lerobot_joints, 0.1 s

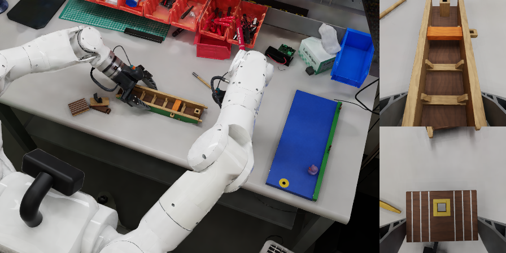R joints 30 -72 -60 -54 62 10 74, 544 -198 65, -2 10 -99, 100 2 -2, 68. L joints -7 -45 27 -70 -65 6 -55, 530 100 22, 10 -70 -71, -99 -15 0, 66. Camera -101 -397 1181, 45 24 -86, 48 -88 0
{"right_j1.pos": 30.0, "right_j2.pos": -72.4, "right_j3.pos": -60.1, "right_j4.pos": -53.7, "right_j5.pos": 62.1, "right_j6.pos": 9.7, "right_j7.pos": 73.7, "right_grip.pos": 82, "left_j1.pos": -7.5, "left_j2.pos": -45.1, "left_j3.pos": 26.5, "left_j4.pos": -69.7, "left_j5.pos": -64.7, "left_j6.pos": 5.8, "left_j7.pos": -55.4, "left_grip.pos": 79}

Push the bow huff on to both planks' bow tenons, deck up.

{"right_j1.pos": 27.1, "right_j2.pos": -74.5, "right_j3.pos": -57.4, "right_j4.pos": -49.1, "right_j5.pos": 63.8, "right_j6.pos": 6.6, "right_j7.pos": 75.3, "right_grip.pos": 32, "left_j1.pos": -7.5, "left_j2.pos": -45.1, "left_j3.pos": 26.5, "left_j4.pos": -69.7, "left_j5.pos": -64.7, "left_j6.pos": 5.8, "left_j7.pos": -55.4, "left_grip.pos": 30}
